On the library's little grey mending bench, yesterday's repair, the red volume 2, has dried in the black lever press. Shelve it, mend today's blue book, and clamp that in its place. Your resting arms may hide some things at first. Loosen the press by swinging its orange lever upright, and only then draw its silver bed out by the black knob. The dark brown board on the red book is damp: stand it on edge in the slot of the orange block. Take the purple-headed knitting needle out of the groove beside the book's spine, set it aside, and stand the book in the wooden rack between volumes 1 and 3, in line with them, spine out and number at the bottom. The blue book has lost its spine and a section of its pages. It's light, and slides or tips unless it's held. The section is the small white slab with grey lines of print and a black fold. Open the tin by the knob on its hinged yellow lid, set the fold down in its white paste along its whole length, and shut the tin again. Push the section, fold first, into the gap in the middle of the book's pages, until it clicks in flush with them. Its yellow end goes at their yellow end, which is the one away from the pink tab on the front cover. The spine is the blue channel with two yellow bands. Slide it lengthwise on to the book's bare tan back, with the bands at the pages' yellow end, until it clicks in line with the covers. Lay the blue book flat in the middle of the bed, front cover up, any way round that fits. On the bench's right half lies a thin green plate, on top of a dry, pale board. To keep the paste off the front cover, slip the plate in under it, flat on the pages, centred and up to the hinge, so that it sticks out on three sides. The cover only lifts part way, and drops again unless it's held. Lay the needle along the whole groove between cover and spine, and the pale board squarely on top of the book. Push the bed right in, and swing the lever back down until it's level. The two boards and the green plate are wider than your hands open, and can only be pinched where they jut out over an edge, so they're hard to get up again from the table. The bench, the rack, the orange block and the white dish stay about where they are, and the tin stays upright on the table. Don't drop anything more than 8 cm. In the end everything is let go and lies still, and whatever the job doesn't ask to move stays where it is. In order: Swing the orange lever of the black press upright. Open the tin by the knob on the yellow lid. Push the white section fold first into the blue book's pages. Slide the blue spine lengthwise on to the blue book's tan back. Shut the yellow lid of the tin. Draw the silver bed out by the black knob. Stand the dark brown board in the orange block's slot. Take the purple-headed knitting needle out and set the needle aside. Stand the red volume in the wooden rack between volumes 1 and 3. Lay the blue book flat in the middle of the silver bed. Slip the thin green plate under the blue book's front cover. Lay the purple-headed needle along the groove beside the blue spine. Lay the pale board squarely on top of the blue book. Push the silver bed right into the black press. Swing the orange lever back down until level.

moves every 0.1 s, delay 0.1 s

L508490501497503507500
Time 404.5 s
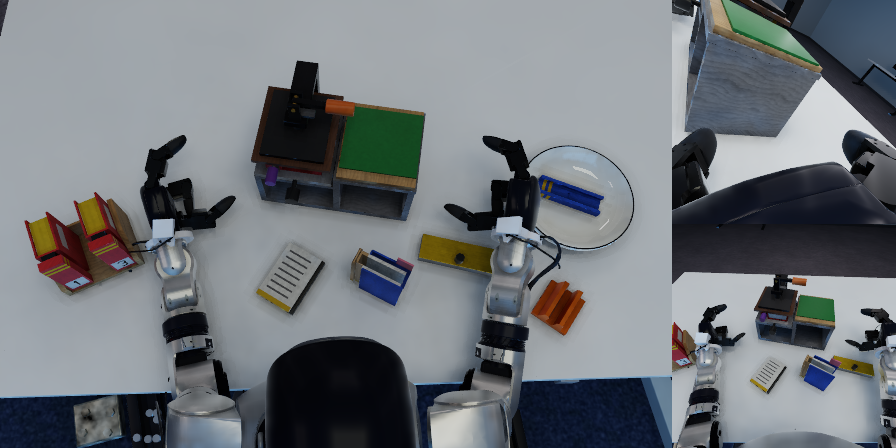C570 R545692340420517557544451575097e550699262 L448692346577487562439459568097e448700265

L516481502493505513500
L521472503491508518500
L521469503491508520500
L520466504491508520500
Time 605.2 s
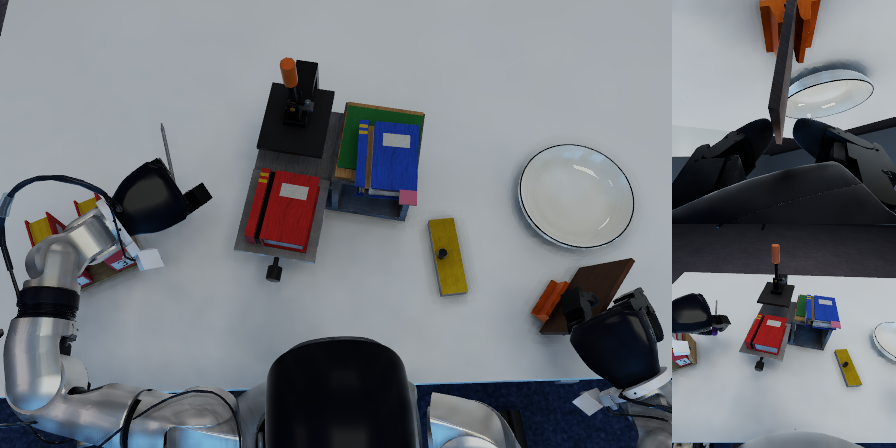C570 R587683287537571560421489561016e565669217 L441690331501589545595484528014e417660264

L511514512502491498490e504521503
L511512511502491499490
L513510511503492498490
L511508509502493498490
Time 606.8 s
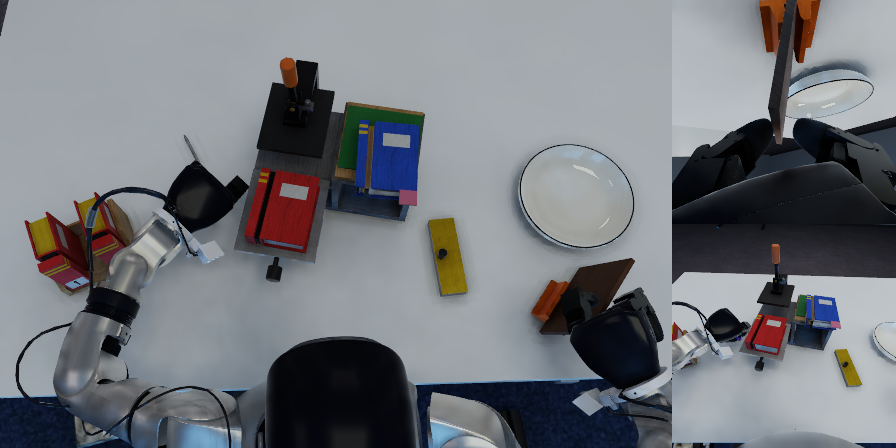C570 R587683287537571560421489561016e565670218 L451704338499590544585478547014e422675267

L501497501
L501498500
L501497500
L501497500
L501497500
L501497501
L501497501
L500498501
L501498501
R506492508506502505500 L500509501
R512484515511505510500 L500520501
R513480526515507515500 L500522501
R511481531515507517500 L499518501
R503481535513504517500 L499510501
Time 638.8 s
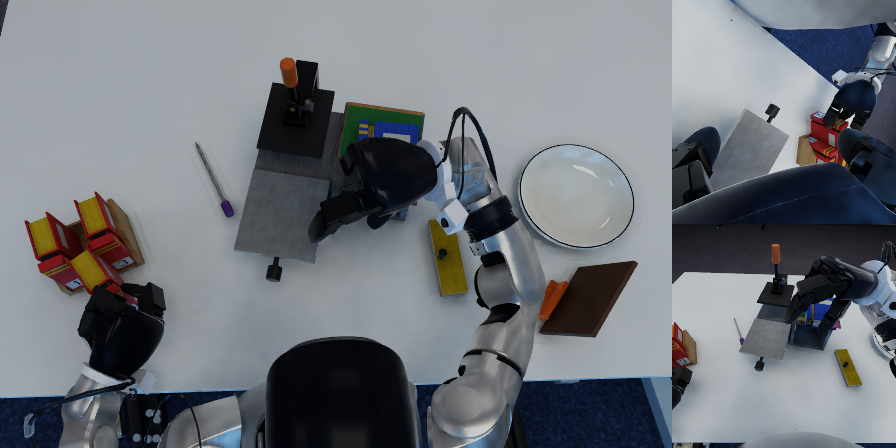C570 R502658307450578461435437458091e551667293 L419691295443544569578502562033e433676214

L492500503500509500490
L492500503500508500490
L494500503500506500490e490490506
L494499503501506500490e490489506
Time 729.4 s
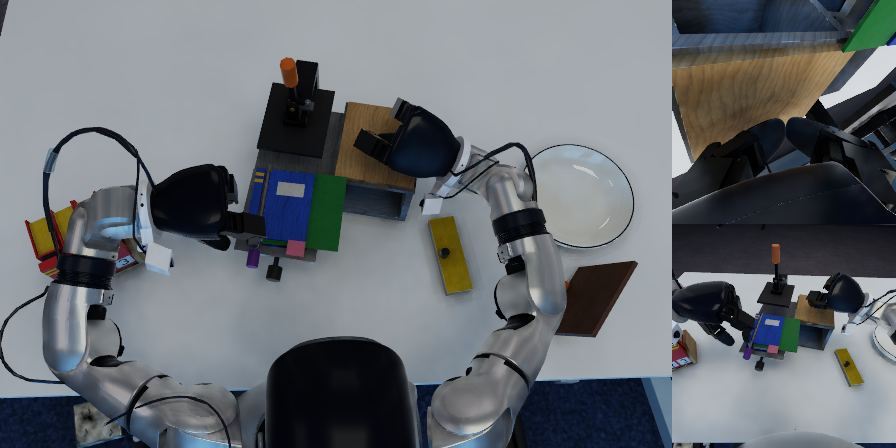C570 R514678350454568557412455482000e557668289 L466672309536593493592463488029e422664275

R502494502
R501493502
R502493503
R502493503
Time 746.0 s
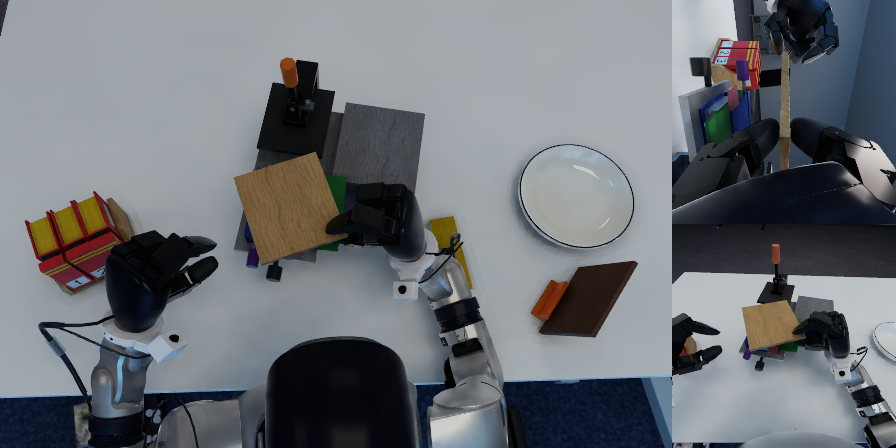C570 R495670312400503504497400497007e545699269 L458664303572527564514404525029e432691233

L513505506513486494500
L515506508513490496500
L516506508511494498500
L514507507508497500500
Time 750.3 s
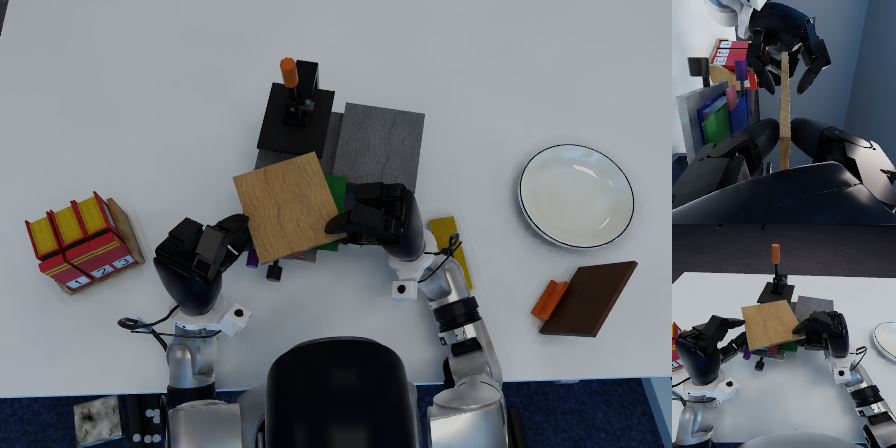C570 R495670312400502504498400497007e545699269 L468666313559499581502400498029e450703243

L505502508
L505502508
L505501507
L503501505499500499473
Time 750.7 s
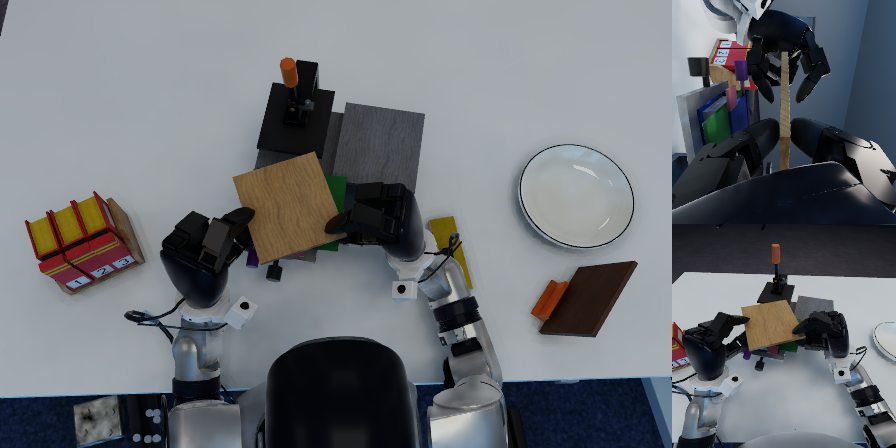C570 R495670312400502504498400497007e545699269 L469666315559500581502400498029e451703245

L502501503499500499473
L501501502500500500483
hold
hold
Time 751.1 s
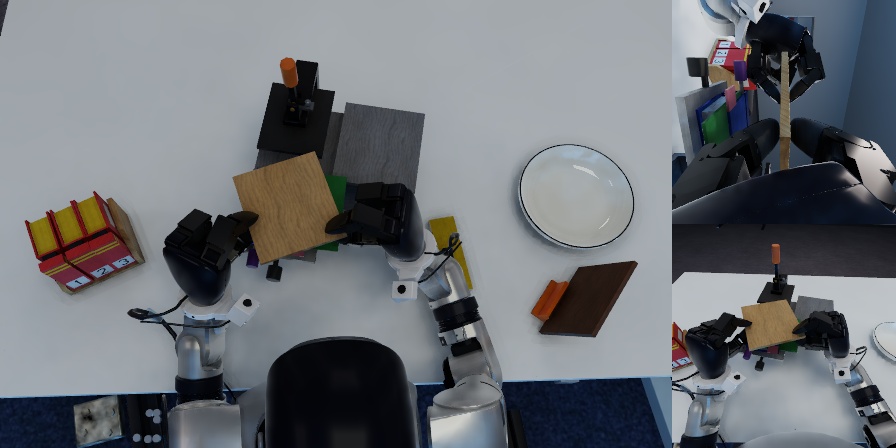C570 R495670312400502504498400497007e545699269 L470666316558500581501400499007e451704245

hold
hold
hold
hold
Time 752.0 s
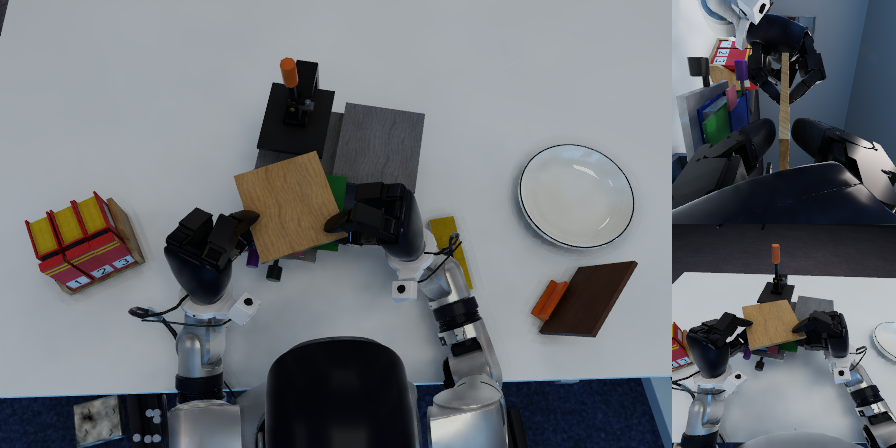C570 R495670312400502504498400497014e546698269 L470666316558500581502400499007e451704246

R526499497500500501509
R534498497499501502507
R526498499499501502506 L495501504500507500497
R514497500500501502506 L491502508500514500497
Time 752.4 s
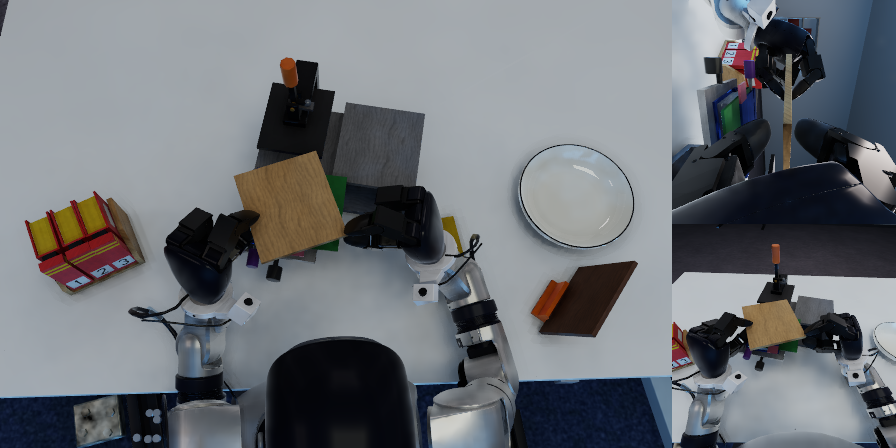C570 R502671310400504503496400497020e550697268 L470667317559500580502400499007e450703247

R505497501500501502505 L488504511500518499497
R504498502500501501505 L487505512499518498497
R504498502500501501505 L489507513499518498497
R504499502500501501505 L490508513500517498497
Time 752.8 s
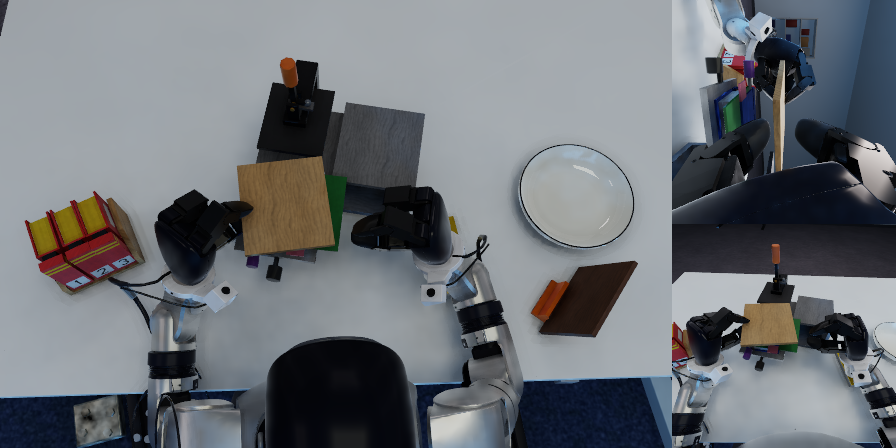C570 R504670310400503503497400497020e551697268 L468668320575502566504400498007e441700254

R504499502499501501505 L492510513500516497497
R503498502499502501505 L494510511500513498497
R503498502500502501505 L495508509499510498497
R503498501500501501505 L496505505499506499497
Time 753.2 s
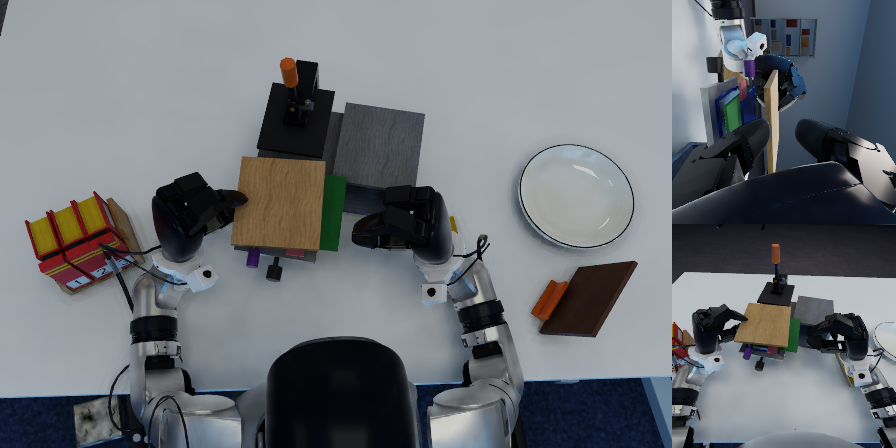C570 R504671310400503503497400497020e551697268 L466671325586501551502400497007e437695263

R503498501500501501505 L496505504
R503499502500501501505 L496504504
R503499502500501501505 L496504505
R503499502500501501505 L497504505
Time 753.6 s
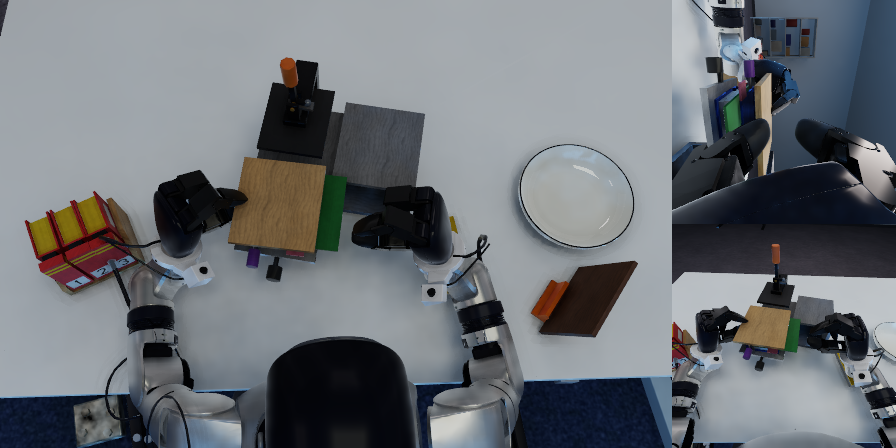C570 R504670310400503503497400497021e551697268 L466674326588501547502400499007e436693267

R503498501500501501505 L498502504
R503498502500501501505 L498500503
R503498501 L498497502
R503498501 L498497501
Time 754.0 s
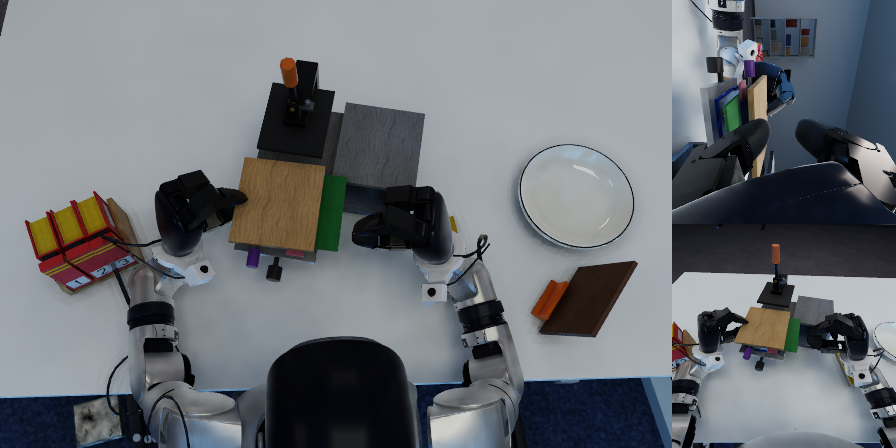C570 R504670310400503503497400497021e551697268 L466676327588501547502400499007e437693268

R503499501 L498496501
R502499501 L498496501
R502499501 L498496501
R502499501 L498496501
R502499501 L498496501
R502499501 L498497501
R502499501 L498497501
R502499501 L499498501
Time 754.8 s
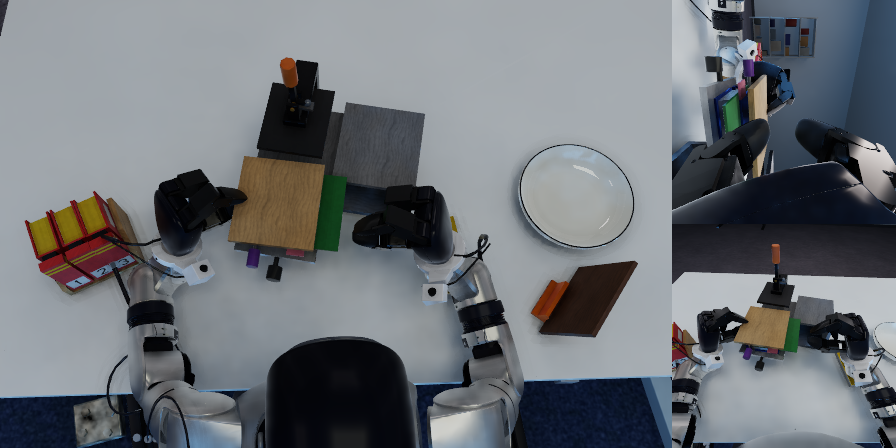C570 R504670311400503503497400497021e552697268 L465675327588501547502400498007e437693268

hold
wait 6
L499502501
L499504502
L500506503
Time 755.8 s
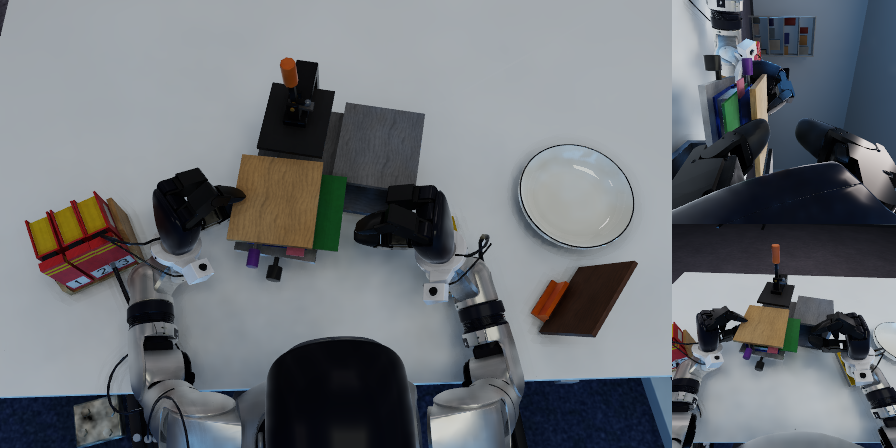C570 R505670311400502504498400497021e552697268 L465675327588500548501400498007e437693269

L500507503
L500507501
L501508500
L502507499
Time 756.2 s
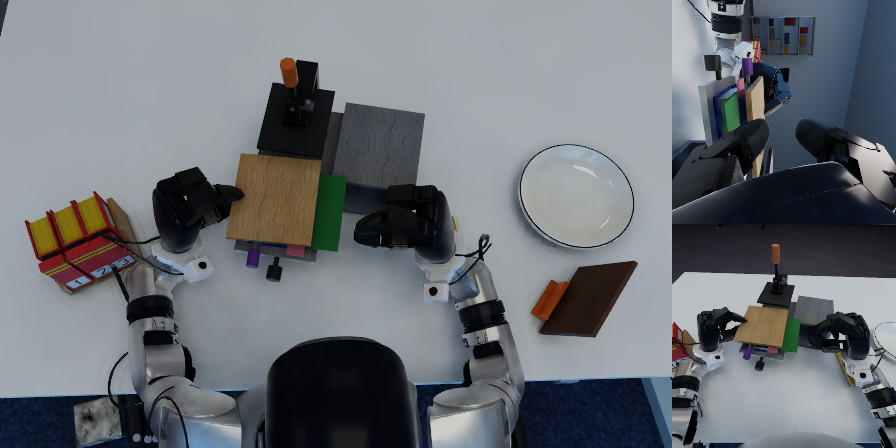C570 R505670311400502504498400497021e552697268 L464677328588499548501400497007e437692270

L502506499
L502503499
L502502499
L502502499
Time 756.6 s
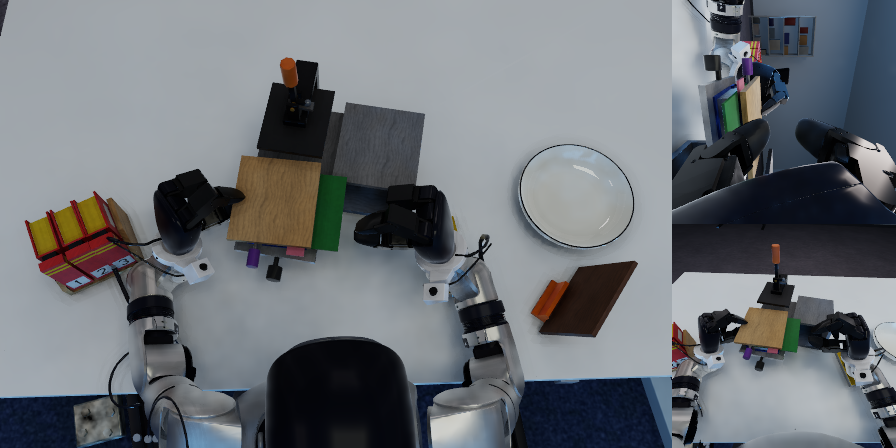C570 R505670311400502504498400497021e552697268 L464678328588500548501400498007e437692270

L502502499
L502502499
L502502499
L502502499
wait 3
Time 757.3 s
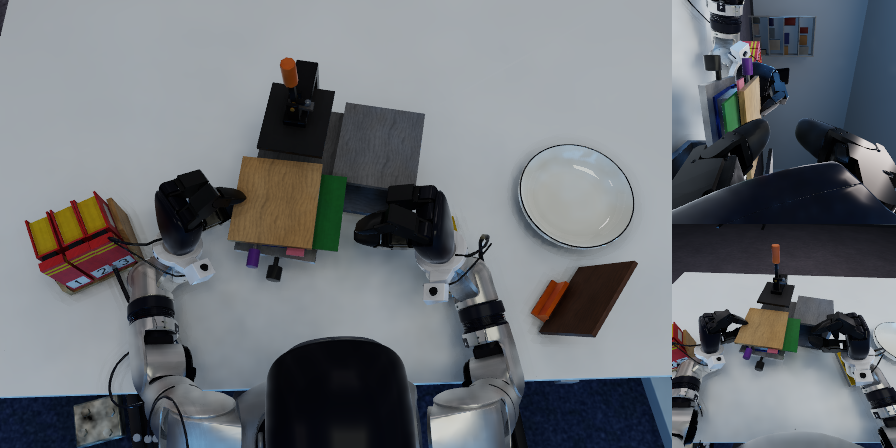C570 R505670311400502504498400497021e552697268 L465678328588500548501400498007e437692270

hold
L502501500
L502501500500500499517
L501501500500500500517
L500500500500500500511
L500501501500500501509
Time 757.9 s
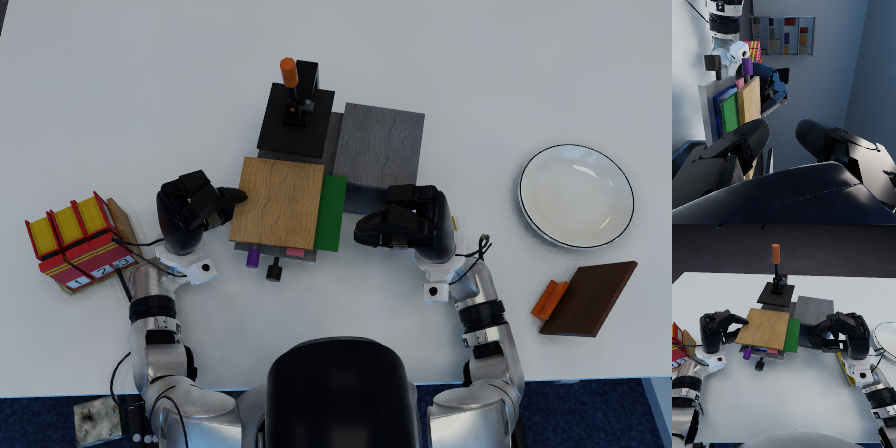C570 R505670311400502504498400497021e552697268 L465678328588499547500400497011e438692271

L500501501500500501507
L500501501499500501506
L500501500499500501505
L499501500499500500505
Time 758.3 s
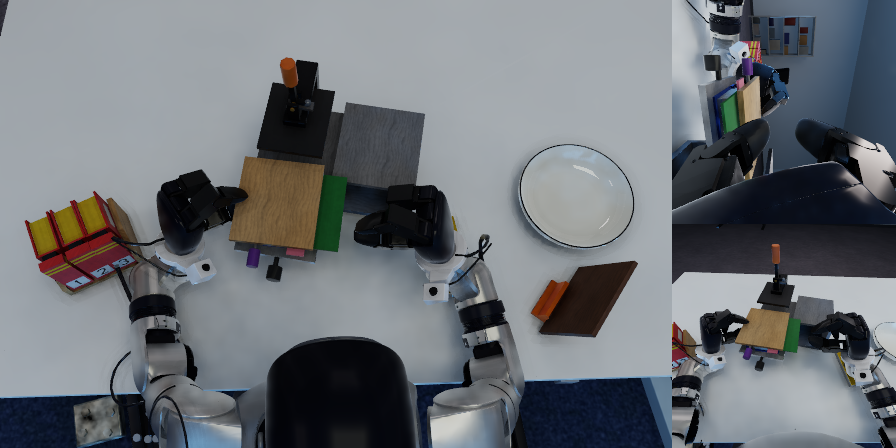C570 R505670311400502504498400497021e552697268 L465678328588499547500400497014e438692271

L499501500500500500505
L499501500500500500505
L499501500500499501505
L499500500500499501505
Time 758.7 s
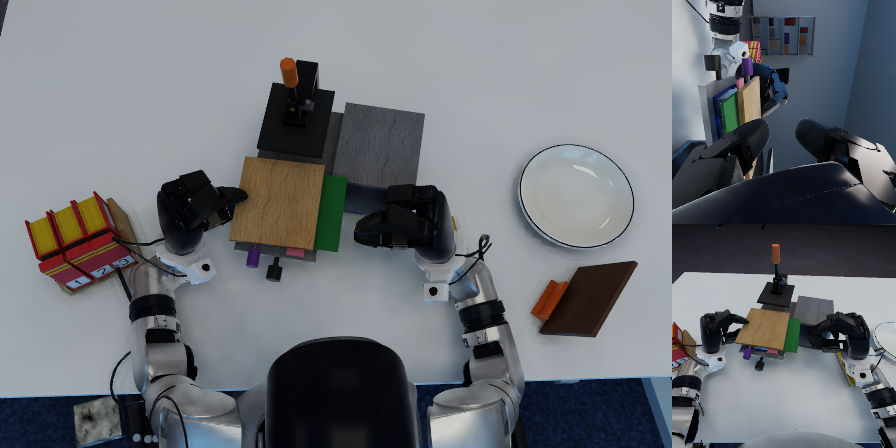C570 R505670311400502504498400497021e552697268 L465678328588499547500400497014e438692271

L499500501500499501505
L499500501499500500505
hold
hold
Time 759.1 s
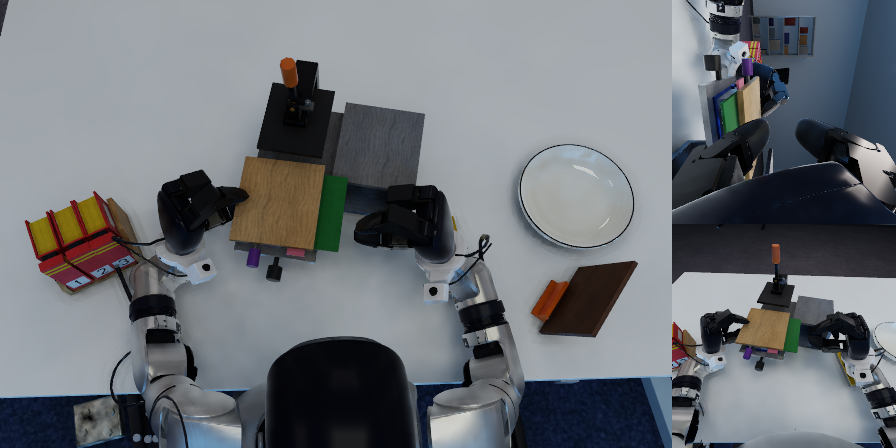C570 R505670311400502504498400497021e552697268 L465678328588499547501400497015e438692271

hold
hold
L494500497
L490501494
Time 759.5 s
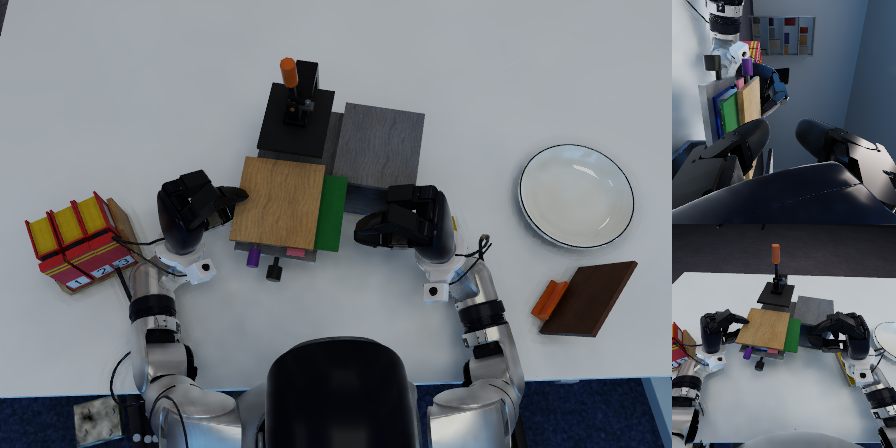C570 R505670311400502504498400497021e552697268 L465678328588499547501400498015e437692271

L482501490
L476500488
L472498480500495505500
L472497473500491511500
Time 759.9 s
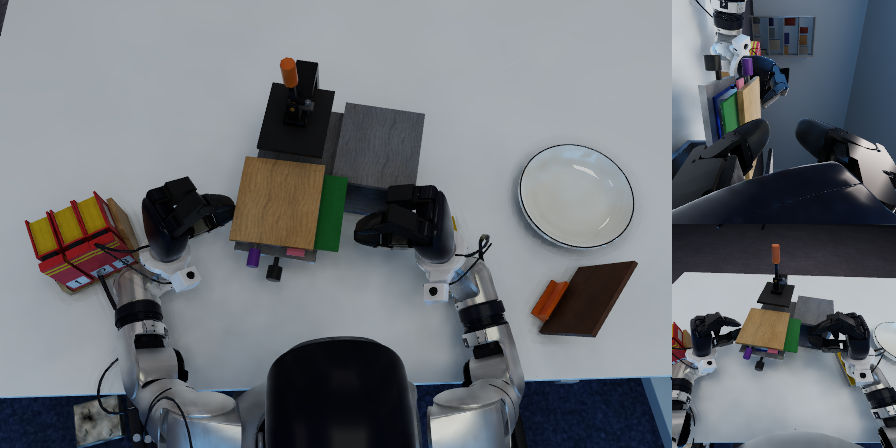C570 R505670311400502504498400497021e552697268 L459679324588501547502400498015e434691267

L480493477502492510500
L485492479505491511500
L486497477504489513500
L489503473505487517495
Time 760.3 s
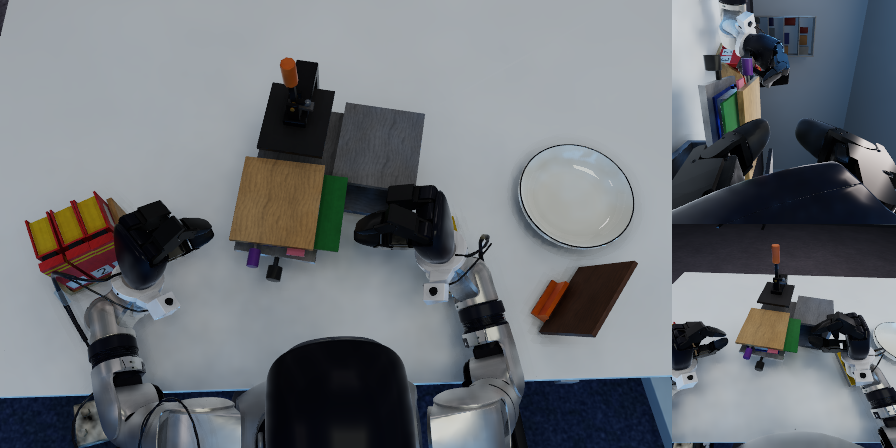C570 R505670311400502504498400497021e552697268 L452679316582513556515401499015e429691255

L496505474506487519495
L506510475508487519493
L513513476509488519494
L522514479510491518490
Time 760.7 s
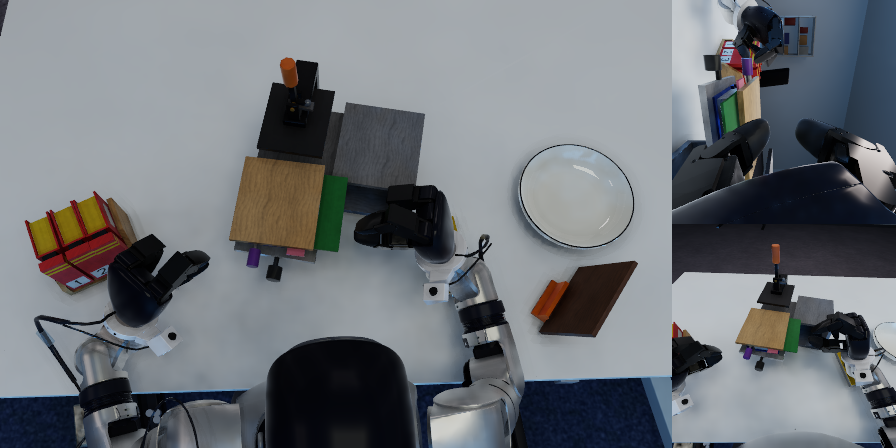C570 R505670311400502504498400497021e552697268 L453682306570525567535406498011e431692241

L528514481510493517493
L528514484509495514500
L526512487508496512500
L524510490506498509500
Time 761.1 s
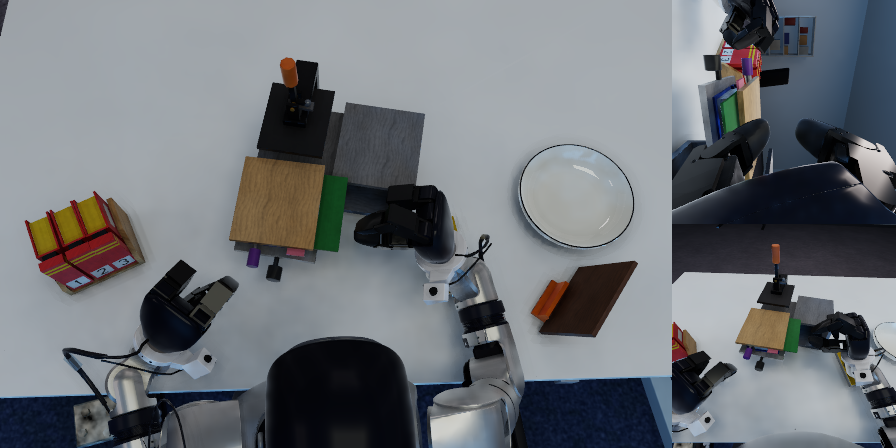C570 R505670311400502504498400497021e552697268 L462686300559528575551415492000e439696233

L522508492504499507500
L518507493503500505500
L514506494502500504500
L509505495
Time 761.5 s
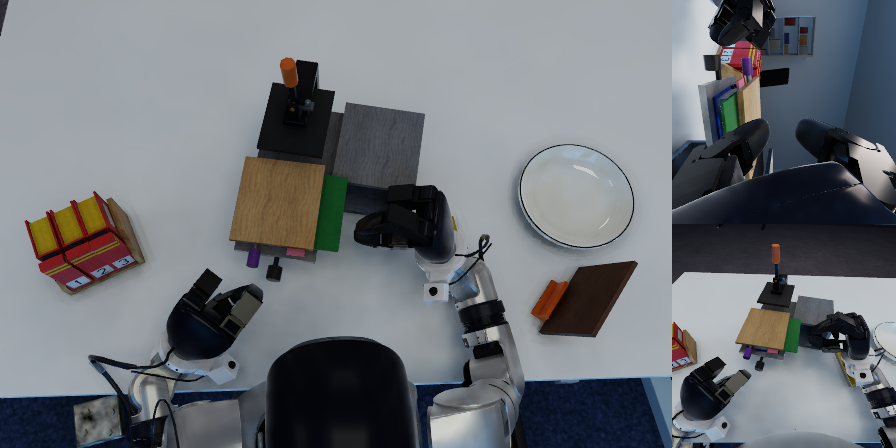C570 R505670311400502504498400497021e552697268 L469688299557528577558420487000e444698231

L508505496
L508504497500500501500
L509504498501500501500
L509504498
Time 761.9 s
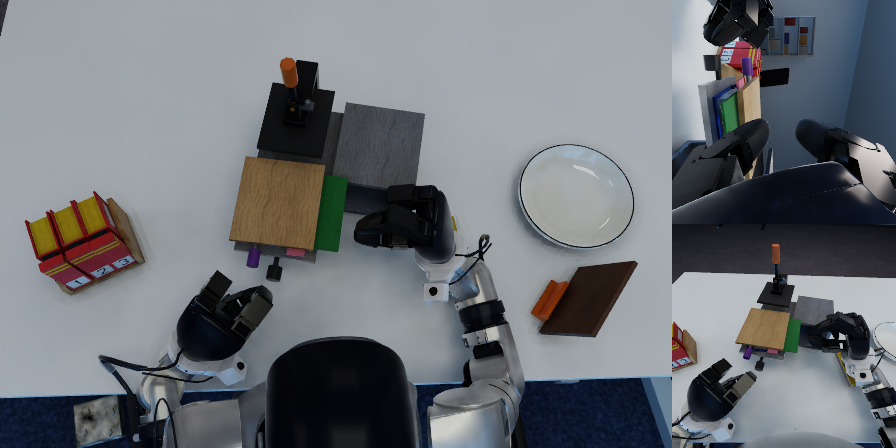C570 R505670311400502504498400497021e552697268 L472689298556528578560421485000e446699231

L510503498501500501500
L508502498
L505502498e497498497
L502502497e496497497
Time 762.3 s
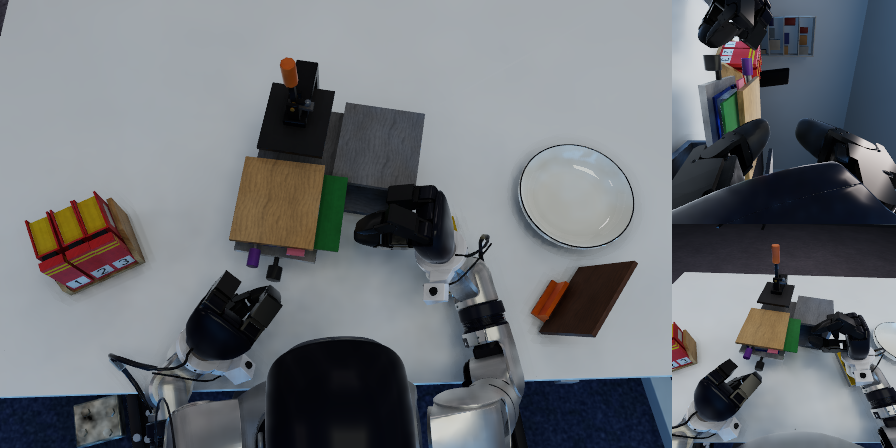C570 R505670311400502504498400497021e552697268 L474690299556528578561423484000e447699231

L501501497
L501501497
L501501497
L501501497
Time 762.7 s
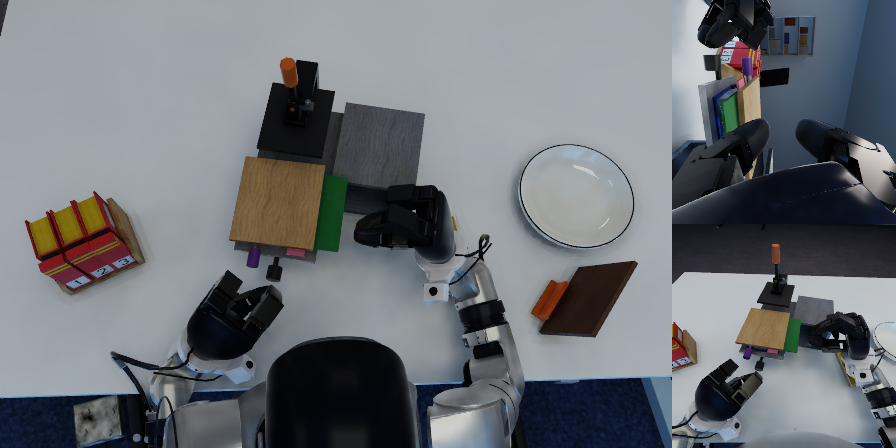C570 R505670311400502504498400497021e552697268 L475690299556528578562423483000e446699231

L501501497
L501501497
L501501497
L500502497
L500501498
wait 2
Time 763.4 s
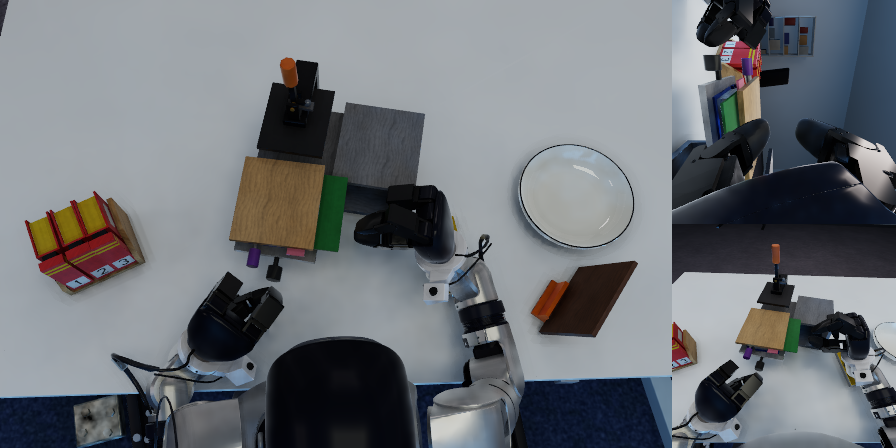C570 R505670311400502504498400497021e552697268 L475690298556528578561423484000e446699230

L501501503
L502501507
L502501508
L501502507
L501502506
L501501507
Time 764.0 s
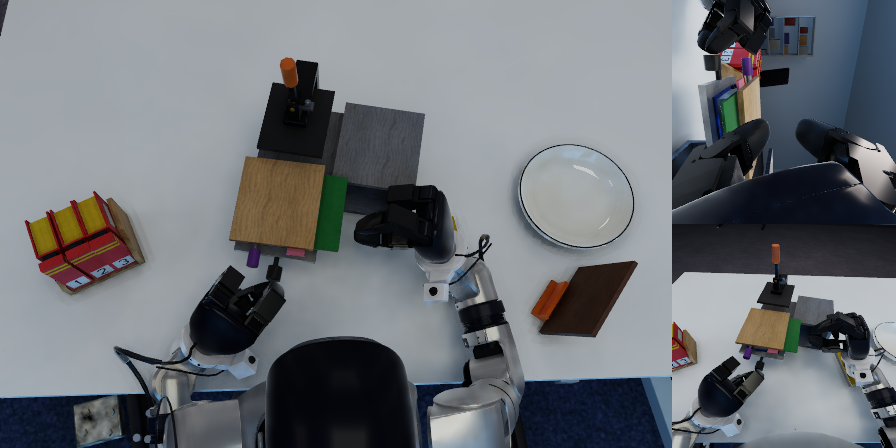C570 R505670311400502504498400497021e552697268 L475690301556528578561423484000e446700233

L502501511
L502501514e495502514
L504501523e495503522
L505501529
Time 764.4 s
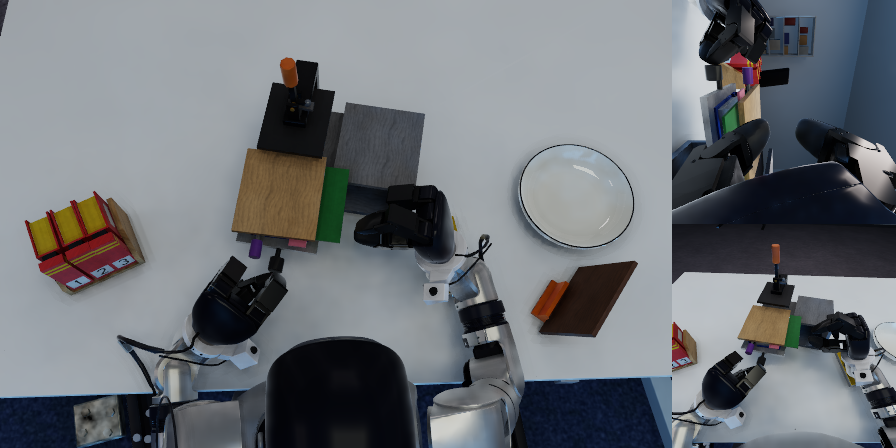C570 R505670311400502504498400497021e552697268 L476690306556528578561423483000e445701239

L507501536
L507501538
L507502539
L506503536
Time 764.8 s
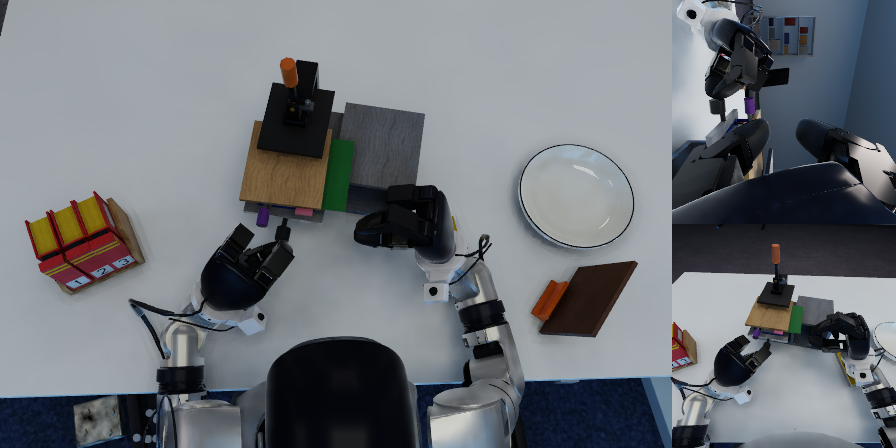C570 R505670311400502504498400497021e552697268 L478689317557527578561422483000e445702249

L504503527
L503503522e496495520
L502503519e495494517
L502502516
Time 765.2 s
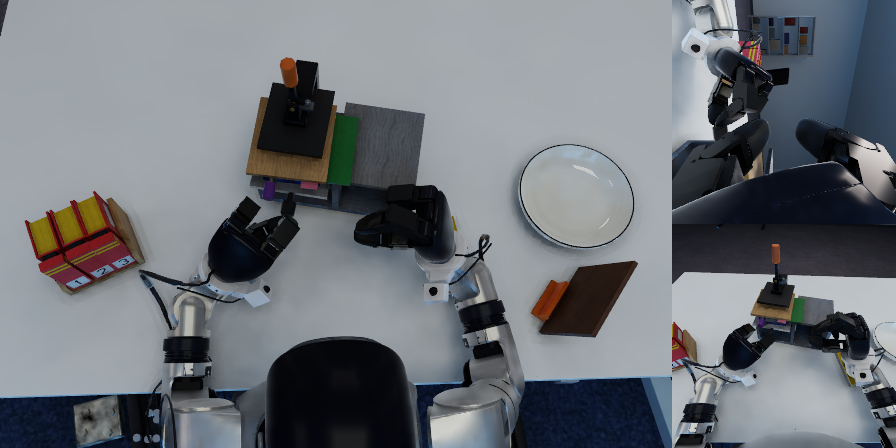C570 R505670311400502504498400497021e552697268 L480690326557528578561422484000e445701258

L501501513
L501500511
L501500510
L501500508
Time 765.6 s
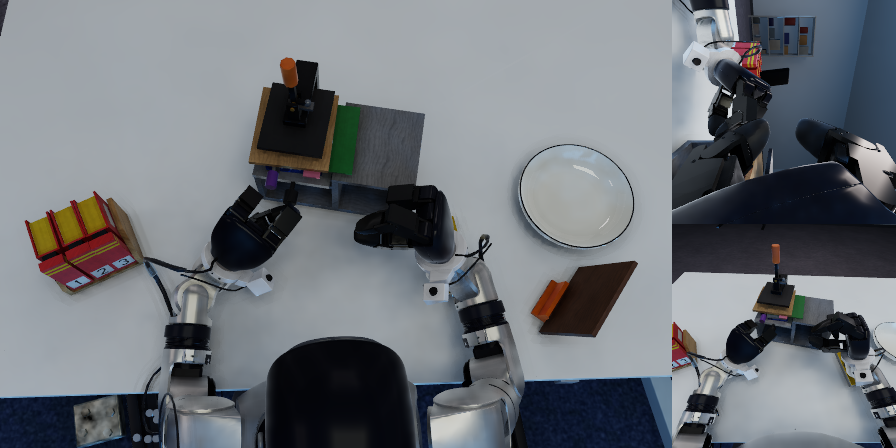C570 R505670311400502504498400497021e552697268 L480690330557528577560422484000e444700261

L500500506
L500500504
L500499503
L500499503
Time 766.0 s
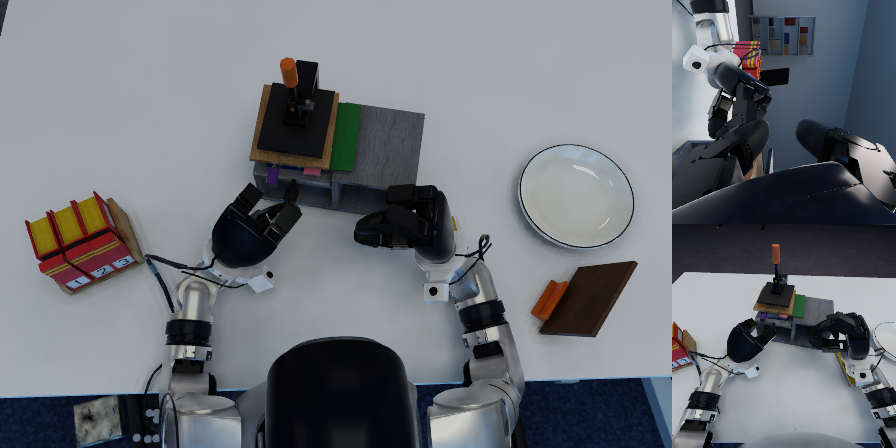C570 R505670311400502504498400497021e552697268 L480690331557528577560422484000e445700262

L499499500
L499499497
L498499495e492498495
L498497494e491498494
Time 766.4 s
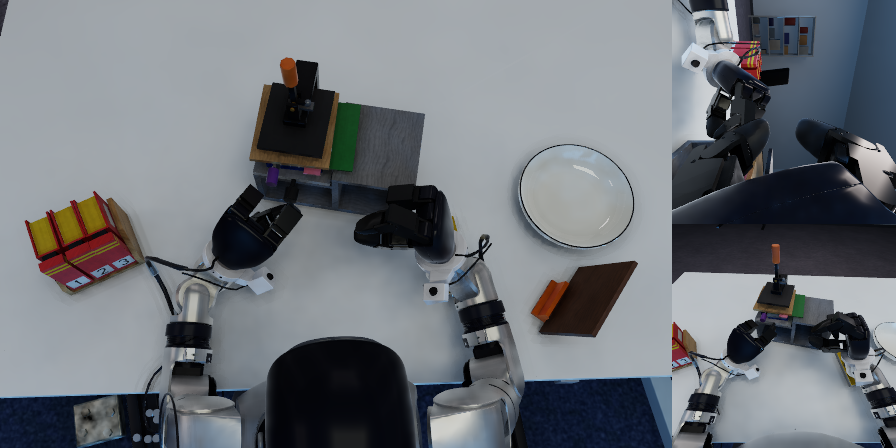C570 R505670311400502504498400497021e552697268 L480691330556529577561422485000e444700262

L499497496
L501496498
L499497501
L499497501
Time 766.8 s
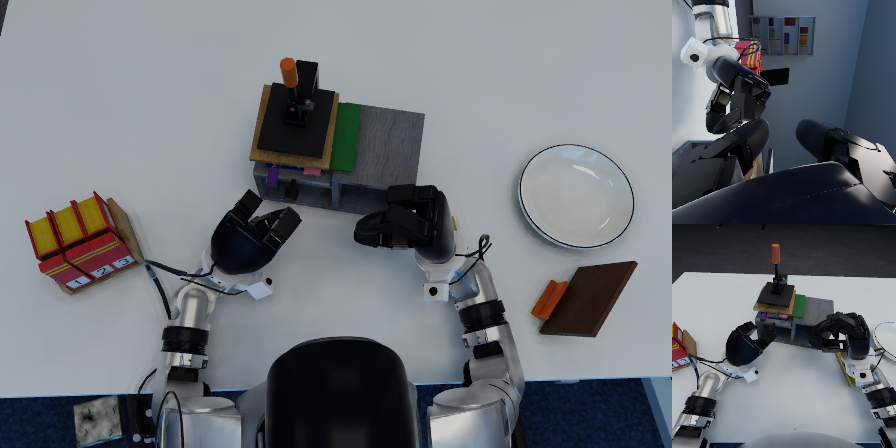C570 R505670311400502504498400497021e552697268 L480691328556529578561422485000e442699260

L499498501
L499498501
L499498501
L499498501
L499498501
L499498501
L500498501
L500498501
L500498501
L500498501
R512500491500500500517 L497490499496501496500
R524500482500500500517 L495482496491502491500
R526497479501499501514 L495480495490502489500
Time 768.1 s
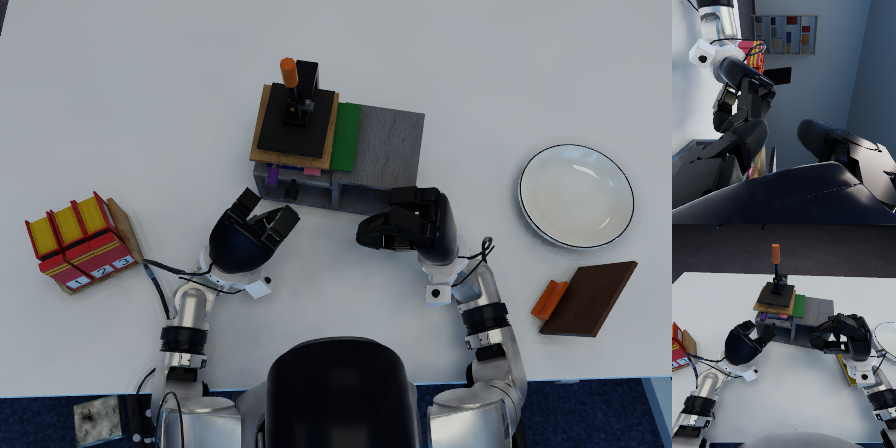C570 R507671309400504504496400498026e553696266 L479689329557530577559421487000e442699260

R524495476501499502530 L495480496487503488500
R524495473501499502528 L494478499485504487500
R521495475501499501522 L494477500482505485500
R517494480502499502515 L494476501482505485500
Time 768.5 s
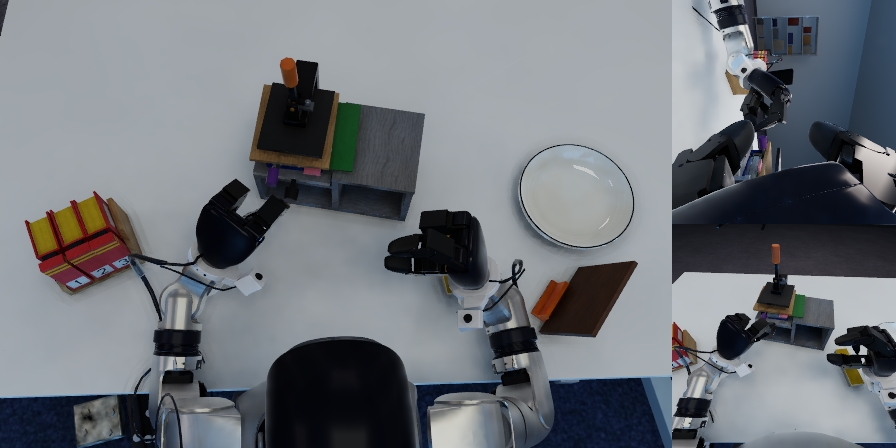C570 R516672301400504504496400500046e560694258 L478682328563533570547412499000e442699260

R511495489502499502510 L495477502482506485514
R506496495501500502508 L496477503482506485507
R503497499501500501506 L496479504481506485508
R502498500500500501506 L496480504480505486508
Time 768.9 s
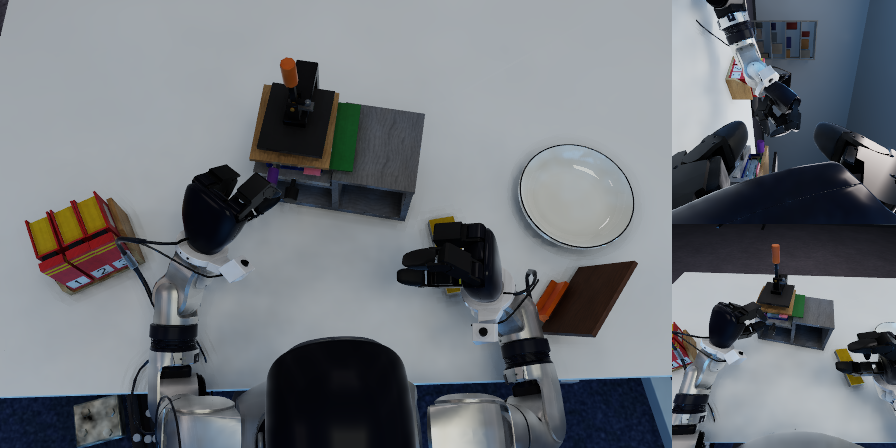C570 R519671298400503503497400498053e562693254 L476674329573534559531406517002e441698262

R502498500500500501505 L497481505480505486512
R502498500500500501505 L497482506480505486511
R502499500500501501505 L498483507480505486514
R502499500500500500505 L498484507480505486512
